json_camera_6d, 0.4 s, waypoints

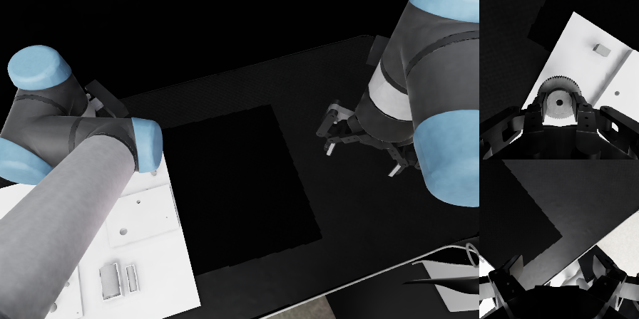R 181 -1 528, 1 46 89, 93 33 -18, 85. L -294 -4 771, 0 45 89, 73 61 -31, 31. Camera 775, 0 -44 -90
{"right": {"position": [0.181, -0.001, 0.528], "rotation": [0.378, -0.821, 0.428, 0.926, 0.332, -0.181], "gripper": 0.085}, "left": {"position": [-0.294, -0.004, 0.771], "rotation": [0.681, -0.653, 0.333, 0.733, 0.608, -0.306], "gripper": 0.031}}

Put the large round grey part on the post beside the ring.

{"right": {"position": [0.181, -0.001, 0.528], "rotation": [0.378, -0.821, 0.428, 0.926, 0.332, -0.181], "gripper": 0.085}, "left": {"position": [-0.393, 0.058, 0.749], "rotation": [0.680, -0.656, 0.328, 0.733, 0.610, -0.302], "gripper": 0.000}}
